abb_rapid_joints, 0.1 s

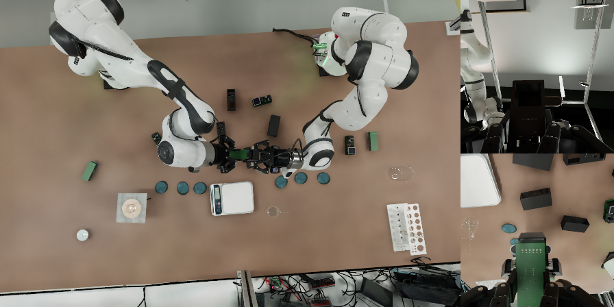R joints 67 12 -28 -110 53 135 101, 459 2 313, -2 63 -78, -100 3 5, 35. L joints -16 36 -9 -119 -109 87 -25, 461 39 266, -9 -95 29, 100 -9 0, 41. Camera 584 -39 1525, -11 1 -99, 7 100 0
T_ROB_R: MoveAbsJ [66.5,11.9,-27.5,-110.2,52.5,135.4,100.6], vmax, fine, tool0;
T_ROB_R: g_MoveTo 34.9;
T_ROB_L: MoveAbsJ [-15.6,35.5,-9.3,-118.8,-108.9,87.3,-24.8], vmax, fine, tool0;
T_ROB_L: g_MoveTo 41.1;

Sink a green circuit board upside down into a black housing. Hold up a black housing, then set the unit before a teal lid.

T_ROB_R: MoveAbsJ [66.6,12.4,-27.5,-109.9,52.8,135.5,101.1], vmax, fine, tool0;
T_ROB_R: g_MoveTo 0.1;
T_ROB_L: MoveAbsJ [-15.6,35.4,-9.4,-118.8,-109.0,87.1,-24.8], vmax, fine, tool0;
T_ROB_L: g_MoveTo 1.3;
